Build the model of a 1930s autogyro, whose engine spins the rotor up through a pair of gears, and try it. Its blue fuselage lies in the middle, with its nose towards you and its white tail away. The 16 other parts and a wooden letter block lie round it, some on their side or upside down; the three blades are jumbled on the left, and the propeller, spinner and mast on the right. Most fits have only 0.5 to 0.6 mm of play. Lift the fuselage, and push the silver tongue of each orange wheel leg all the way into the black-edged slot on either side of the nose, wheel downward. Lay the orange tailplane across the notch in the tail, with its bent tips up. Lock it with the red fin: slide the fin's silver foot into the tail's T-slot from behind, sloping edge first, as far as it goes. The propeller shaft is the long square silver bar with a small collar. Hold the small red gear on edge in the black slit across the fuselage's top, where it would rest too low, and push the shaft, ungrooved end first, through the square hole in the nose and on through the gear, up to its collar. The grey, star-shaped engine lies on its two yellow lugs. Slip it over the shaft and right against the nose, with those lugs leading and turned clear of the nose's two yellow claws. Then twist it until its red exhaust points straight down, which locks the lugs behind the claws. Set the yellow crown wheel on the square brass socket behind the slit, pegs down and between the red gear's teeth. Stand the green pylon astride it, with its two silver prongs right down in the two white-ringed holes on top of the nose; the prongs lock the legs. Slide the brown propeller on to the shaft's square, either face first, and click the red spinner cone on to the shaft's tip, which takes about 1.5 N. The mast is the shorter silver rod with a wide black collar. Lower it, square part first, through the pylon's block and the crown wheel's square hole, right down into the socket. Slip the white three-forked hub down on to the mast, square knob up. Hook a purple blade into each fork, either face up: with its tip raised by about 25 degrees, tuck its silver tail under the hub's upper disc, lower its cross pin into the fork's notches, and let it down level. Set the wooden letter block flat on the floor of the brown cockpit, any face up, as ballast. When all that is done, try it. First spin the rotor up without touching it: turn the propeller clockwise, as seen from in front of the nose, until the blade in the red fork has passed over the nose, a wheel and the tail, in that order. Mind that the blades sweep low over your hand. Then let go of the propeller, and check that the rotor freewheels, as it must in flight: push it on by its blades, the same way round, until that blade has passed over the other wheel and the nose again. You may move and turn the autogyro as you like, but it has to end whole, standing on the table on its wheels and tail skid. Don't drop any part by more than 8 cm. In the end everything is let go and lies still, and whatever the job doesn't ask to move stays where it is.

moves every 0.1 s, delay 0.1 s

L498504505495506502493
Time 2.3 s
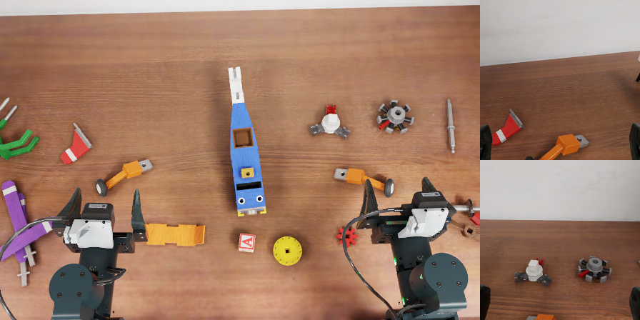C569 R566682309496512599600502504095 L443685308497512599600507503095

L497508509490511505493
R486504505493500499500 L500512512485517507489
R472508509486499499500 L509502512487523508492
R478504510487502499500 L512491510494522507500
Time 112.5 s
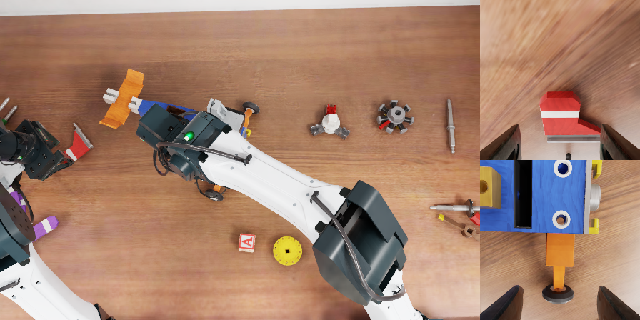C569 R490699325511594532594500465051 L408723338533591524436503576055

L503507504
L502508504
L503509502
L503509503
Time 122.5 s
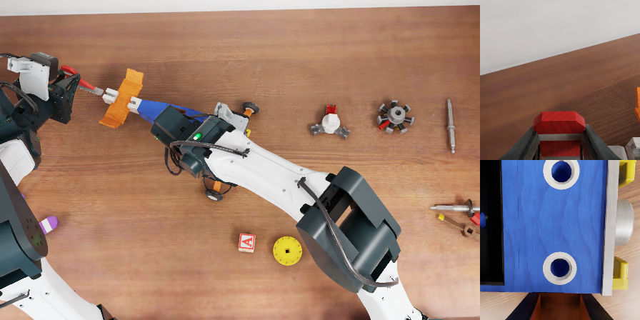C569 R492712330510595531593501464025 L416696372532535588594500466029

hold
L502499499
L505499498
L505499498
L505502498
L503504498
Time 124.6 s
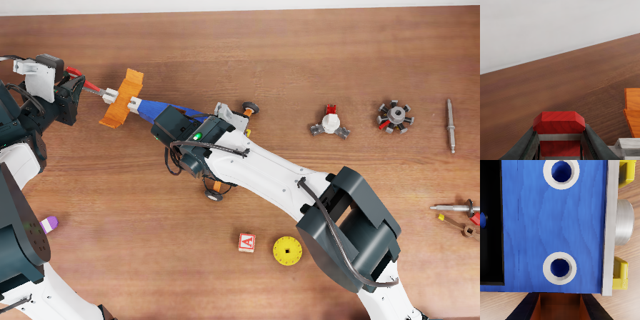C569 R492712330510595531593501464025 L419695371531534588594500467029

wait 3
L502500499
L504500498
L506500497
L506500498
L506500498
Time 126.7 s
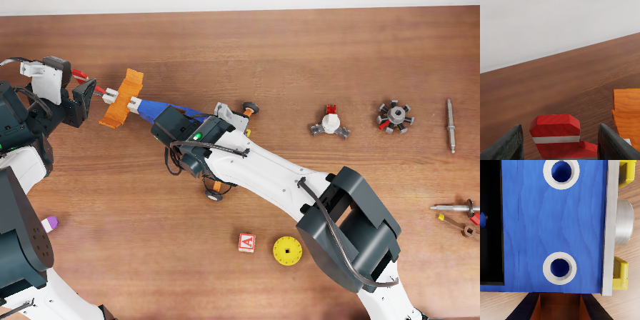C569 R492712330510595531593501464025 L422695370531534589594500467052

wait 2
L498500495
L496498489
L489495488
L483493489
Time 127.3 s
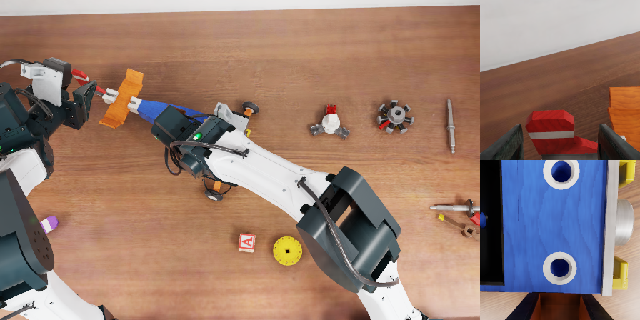C569 R492712330510595531593501464025 L422694368531534589594500467052

L477499496500502500500
L476503505500504500500
L484507513501508500479
L491518516501511499479
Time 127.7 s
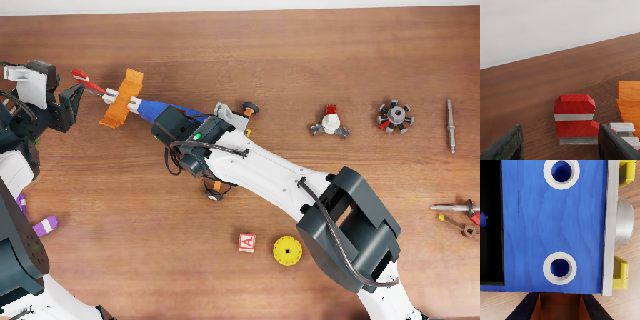C569 R492712330510595531593501464025 L415693368532534588594499466042

L497527513499512497474
L499526511499512497484
L498520509500510498493
L497512507501508499500
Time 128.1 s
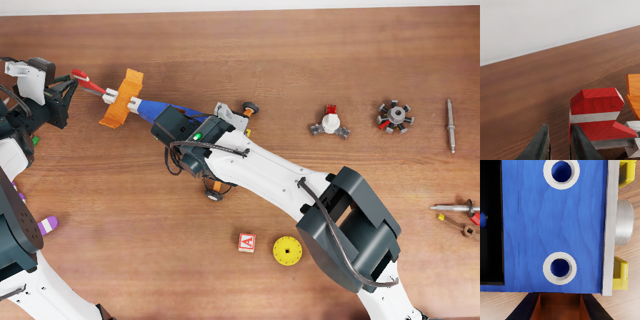C569 R492712330510595531593501464025 L416699371541535584591495458016

L496511506500507499484
L497513507500506499484
L496515507500506499500
L497517506500506499500
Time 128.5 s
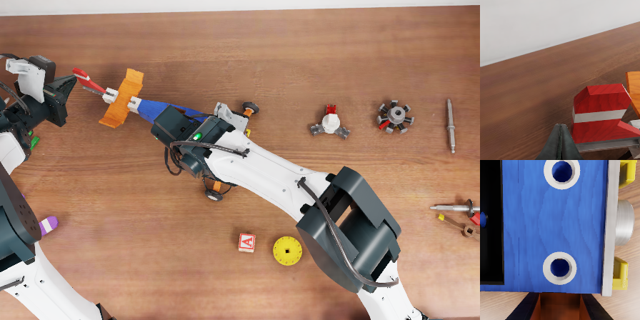C569 R492712330510595531593501465025 L416701372546534582588494453000

L497516506500506499500
L496514505500505499500
L496512504500504499500
L496510503500503499500
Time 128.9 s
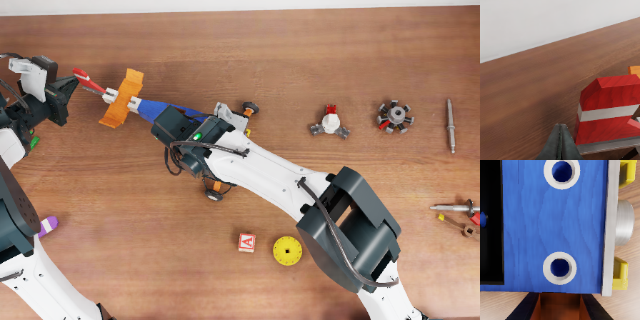C569 R492712330510595531594501465025 L417703373549534580586493450000

L495509502
L495509502
L495510502
L495510502
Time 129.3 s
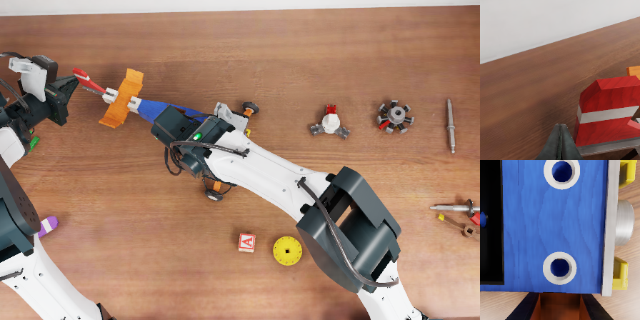C569 R492712330510595531594501465025 L417703374550534580586493449000

L496509501
L497504500
hold
hold
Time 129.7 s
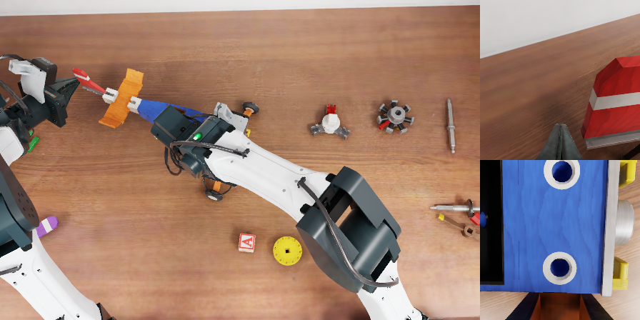C569 R492712330510595531594501465025 L416705374551534579585492448000

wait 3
L502502499
L504503499
L506504498
L509505497
L509507496
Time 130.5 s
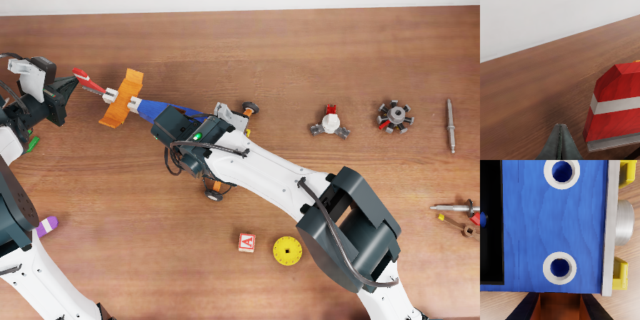C569 R492712330510595531594501465025 L415705374551533579585494448000

L507508495497500498500
L506507496497500498500
L506506496497500499500
L506506496497500498500
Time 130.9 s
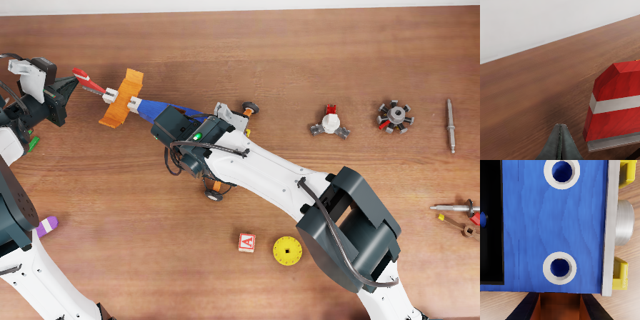C569 R492712330510595531594501465025 L416705374551533579585494448000

L506505496497500499500
L510505495
L514504494
L516500495
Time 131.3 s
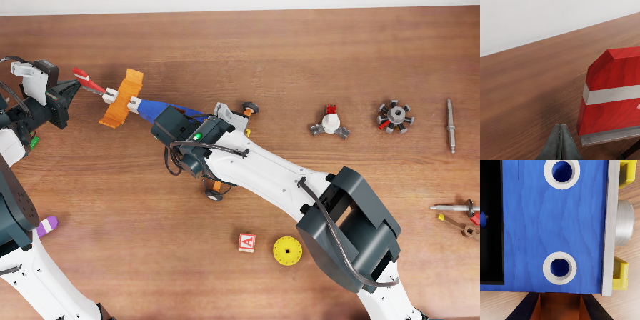C569 R492712330510595531594501465025 L418708372553535578584491447000

L514494496
L517491496
L518486496
L517483497503500501500
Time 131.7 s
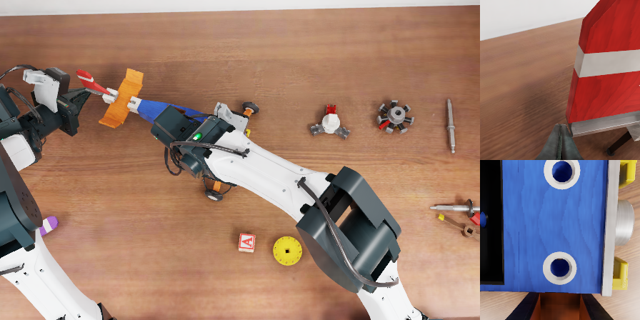C569 R492712330510595531594501465025 L421711371552536577585489448000

L514482498503499501500
L513483498503498501500
L512484497503498501500
L512485497
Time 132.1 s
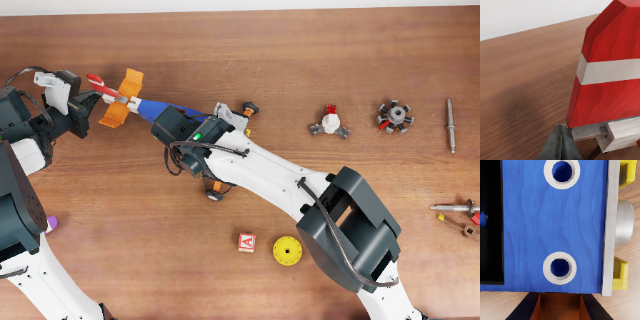C569 R492712330510595531594501465025 L427710369553535577584490447000

L512485497
L508484499
L503484501502499501500
L500484502503499502500
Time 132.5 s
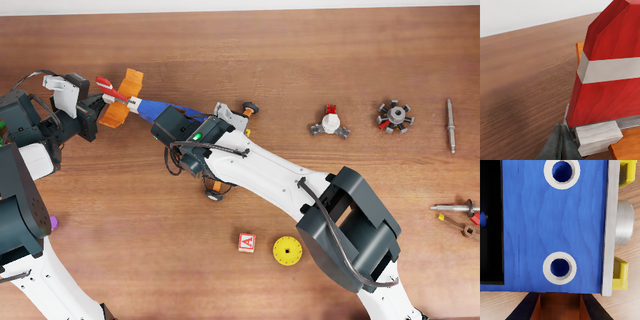C569 R492712330510595531594501465025 L430711368553535577584489447000

L499484503503499502500
L501484502503499502500
L502484501503499502500
L503487501502499501500
L502491500
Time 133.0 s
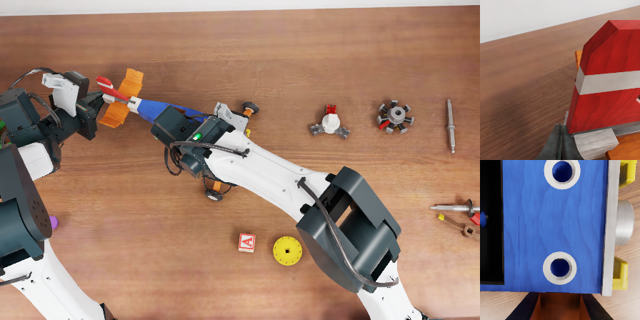C569 R492712330510595531594501465025 L431709368552535578585490448000

L502491500
L502491500
L503491500
L505492500
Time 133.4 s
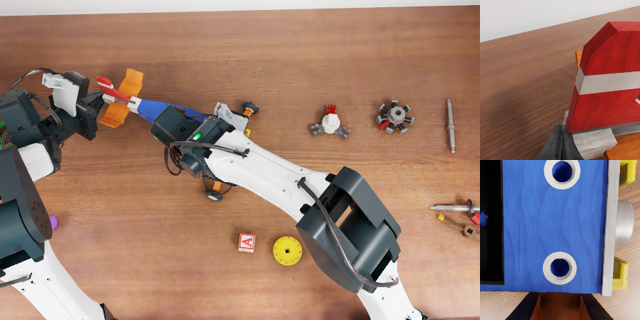C569 R492712330510595531594501465025 L430708368551536578585490449000

L505493500
L505494500
L505494500
L505494500502502500500
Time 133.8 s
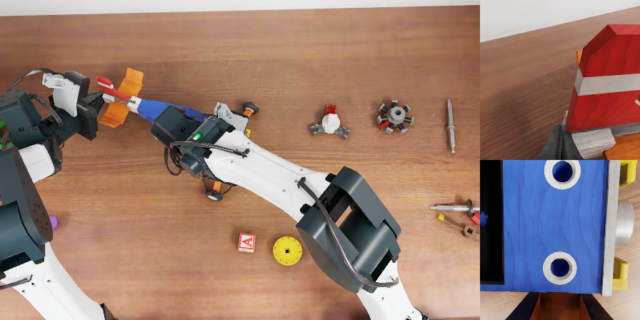C569 R492712330510594531594501465025 L430708368550536579586490450000

L502494501502502500500
L499494502502502500500
L496494503502502500500
L493494505502502500500
L491494506502502500500
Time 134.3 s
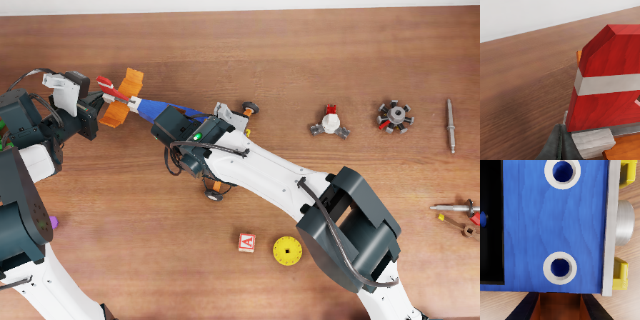C569 R492712330510594531594501465026 L430708368550536579586491450000

L488493507503502500500
L489494507503502500500
L490495507503502501500
R502501499 L491497506503502501500
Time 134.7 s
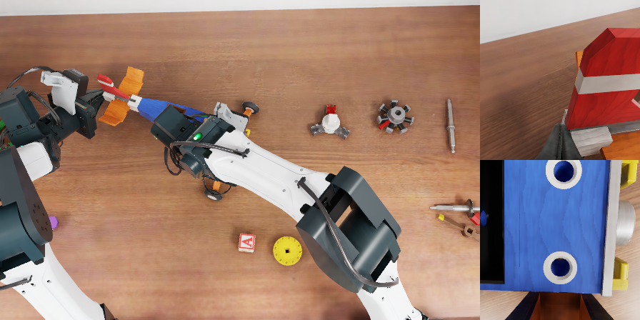C569 R492712330510594531594502465026 L430707368551536578585489449000

R502501499 L491498506503501501500
R502501499 L491498506503501501500
L491498506503501501500
R502501499 L491500505
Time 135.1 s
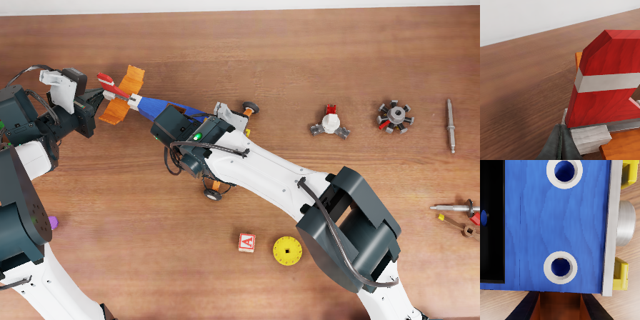C569 R491712330510594531593502464026 L430706369552534578585490448000

R502501499 L494507501
R502501499 L497512498
R502501499 L498511498497499500500
R502501499 L499506499
